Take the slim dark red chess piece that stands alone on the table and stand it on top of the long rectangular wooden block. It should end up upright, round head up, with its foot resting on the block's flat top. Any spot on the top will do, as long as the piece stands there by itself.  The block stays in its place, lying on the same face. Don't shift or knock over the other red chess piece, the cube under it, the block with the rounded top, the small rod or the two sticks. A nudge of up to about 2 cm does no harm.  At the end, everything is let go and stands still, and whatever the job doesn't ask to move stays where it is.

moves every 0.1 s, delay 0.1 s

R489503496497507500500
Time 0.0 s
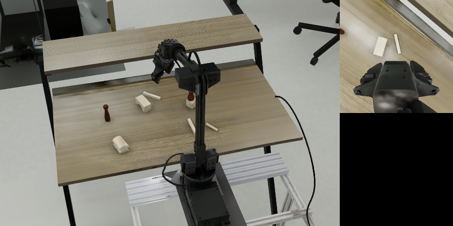C544 R490725525485595527436511424050

R482498495497513498500
R471500491496511498500
R466501490496509498500
R470500492497508498500
R469500492498508498500
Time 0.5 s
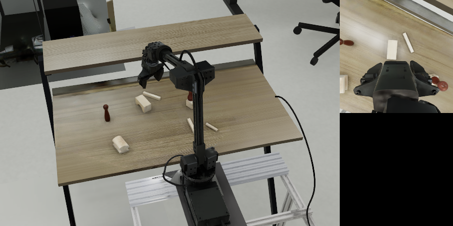C544 R479728520491598519420504440050

R468499492498509498500
R470499493498507499500
R470500492498507499500
R469501491497509498500
R471501493498508498500
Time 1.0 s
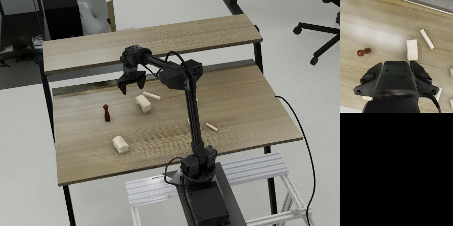C544 R464731514496599510410501456050

R471502493498507499500
R474502494498507499500
R477501496499507500500
R481500497499506500500
R489497500
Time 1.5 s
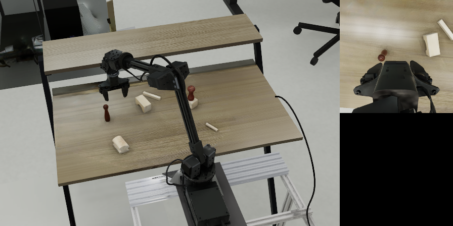C544 R452735509500600504405501469050

R491498501501502500500
R492498501500505501500
R492499501500505501500
R493499502500504501500
R493498501500503501500
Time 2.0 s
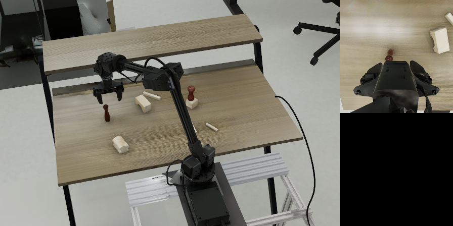C544 R448737507501600500403501476050

R494497502500503500500
R493497501500503500500
R494497502501503501500
R497496503
R499494505
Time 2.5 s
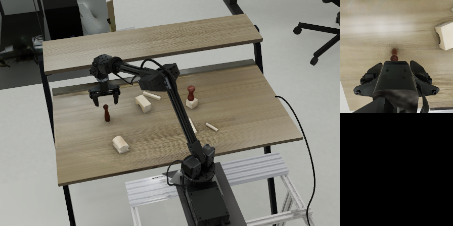C544 R445739506502600497402502481050

R499493505
R500493505
R500493504
R500494504
R500496503
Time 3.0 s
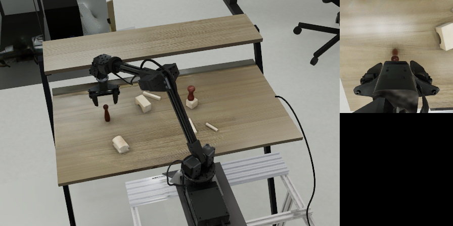C544 R445739506502600498402501481050

R501498502
R501499501
hold
R500509501
R500516501
R500517501
R500516501
R500515499
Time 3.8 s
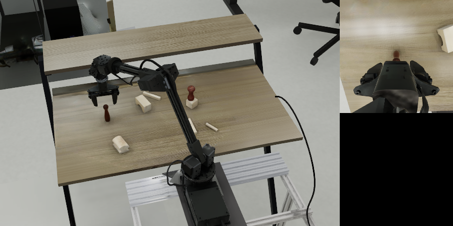C544 R444740507501600499402501481050

R500513500
R500512500
R500511500
R501511499
R501510500
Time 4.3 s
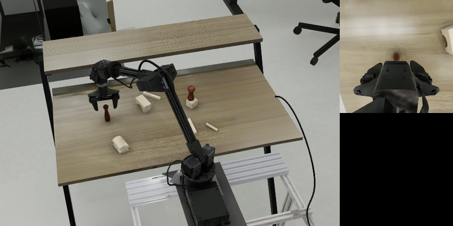C544 R444745507501600498402501481050

R501508500500500500460
R500505500500500500460
R500504500500500500463
R500503500501500500482
R500504500500500500484
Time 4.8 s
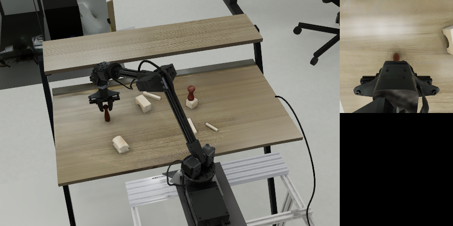C544 R444746507501600498402501481016

R500504500500500500484
R501503500500500500484
R500503499
hold
R500502499
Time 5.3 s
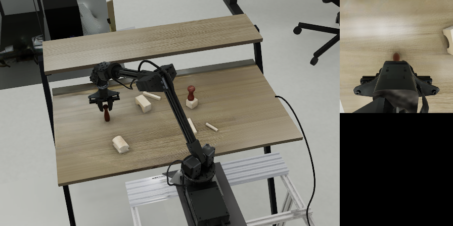C544 R444746507501600499402501481016

R501502500
hold
R502489501
R504476502
R515463508
R524455514
R530459521
R533469523502501502490
R532478520
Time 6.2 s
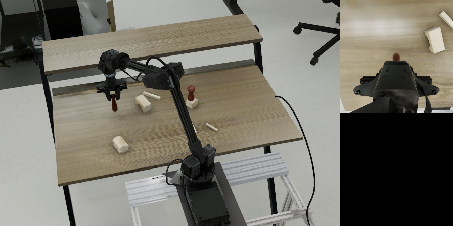C544 R452736511502600497402502481016

R532485519
R531490517
R528492515
R523493513
R514494507
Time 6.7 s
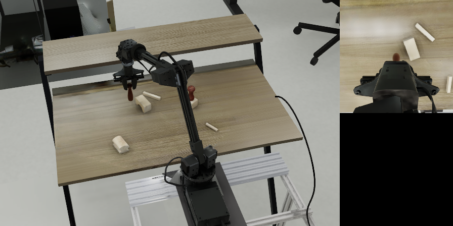C544 R465733520501600498402501481016

R511496506
R510498505
R510499505
R509499504
R508499505
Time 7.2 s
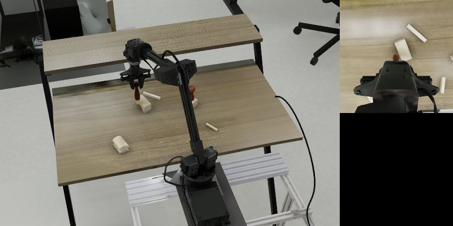C544 R470735521502600497402501481016

R507498505
R507498505
R507498505
R505496503
R503495502
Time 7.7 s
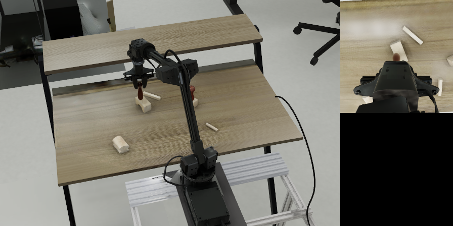C544 R472736523502600497402501481016

R501495502
R500494501
R500494501
R501494502
R500496501
R500497501
R500498500
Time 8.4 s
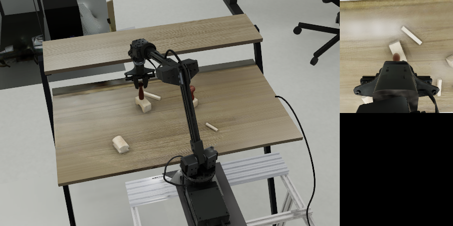C544 R473736523502600497402501481016

hold
R501502500
R503505500
R504507500
R503507500
R503508500
R503508500
R503507500
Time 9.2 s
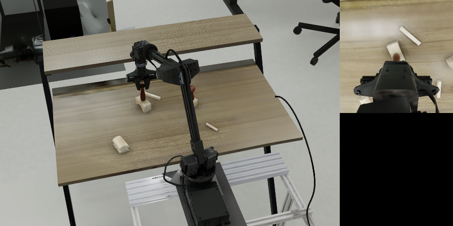C544 R474738523501600498402501481016

R502506500
R500506500
R499507499
R500507499
R500508499
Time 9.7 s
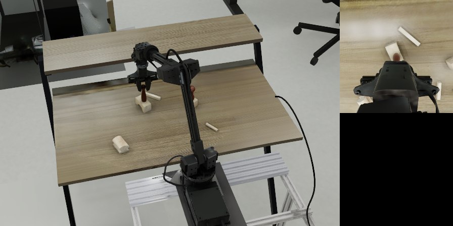C544 R475739524501600499402501481016

R500500500
R500500500
R500502499
R500502499
R500502500500500500516
R500502500500500500516
R500502500500500500514
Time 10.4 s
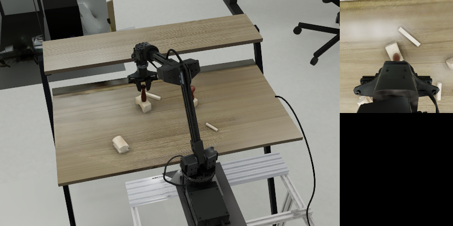C544 R475739524501600499402501481024

hold
hold
hold
hold
R500489500500500500518
R500478500500500500518
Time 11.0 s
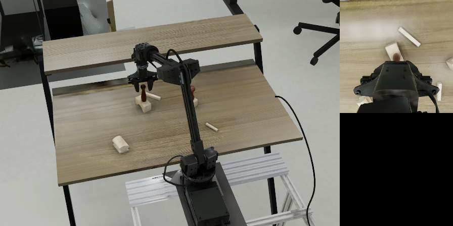C544 R475739524501600499402501481035

R500465500500500500510
R500457501
R499468502
R499486501
R500496498
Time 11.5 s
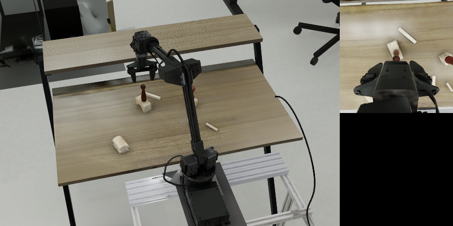C544 R475728524501600498402501481049

R500496499
R500497499
R500497499
R499498499
hold
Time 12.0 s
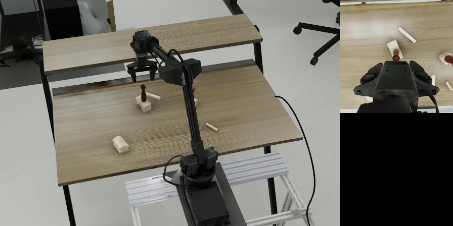C544 R475728524501600498402501481049

hold
hold
hold
hold
hold
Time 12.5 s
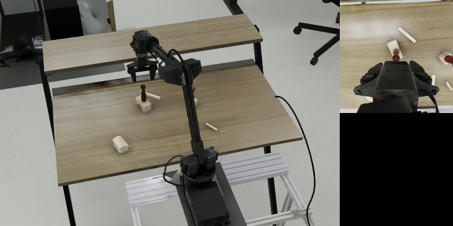C544 R475728524501600498402501481049

hold
hold
hold
hold
hold
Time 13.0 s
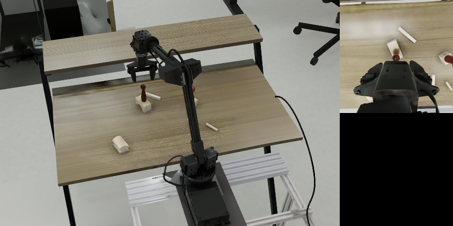C544 R475728524501600498402501481049

hold
hold
hold
hold
hold
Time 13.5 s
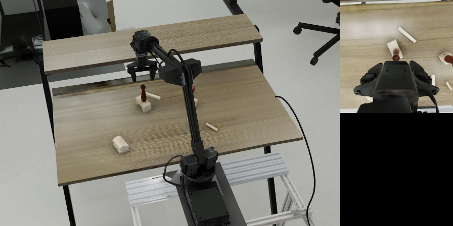C544 R475728524501600498402501481049

done
